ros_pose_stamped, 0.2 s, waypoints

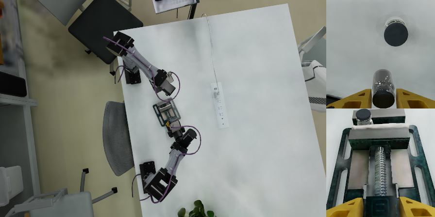R 182 -28 47, -21 79 -58, 97 25 -2, 29. L 129 212 59, -7 7 -100, 28 -96 -8, 18. Camera 127 -18 1262, 1 7 -100, 99 -17 0
right_pose: {position: {x: 0.1818, y: -0.0275, z: 0.0473}, orientation: {x: -0.549, y: -0.698, z: -0.277, w: 0.368}}
right_gripper: {position: 0.0289}
left_pose: {position: {x: 0.1289, y: 0.2115, z: 0.0591}, orientation: {x: -0.988, y: -0.145, z: 0.029, w: 0.037}}
left_gripper: {position: 0.0179}

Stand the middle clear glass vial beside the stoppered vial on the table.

right_pose: {position: {x: 0.1818, y: -0.0275, z: 0.0472}, orientation: {x: -0.549, y: -0.698, z: -0.277, w: 0.368}}
right_gripper: {position: 0.0186}
left_pose: {position: {x: 0.1383, y: 0.2068, z: 0.0426}, orientation: {x: -0.992, y: -0.126, z: 0.006, w: 0.004}}
left_gripper: {position: 0.0033}
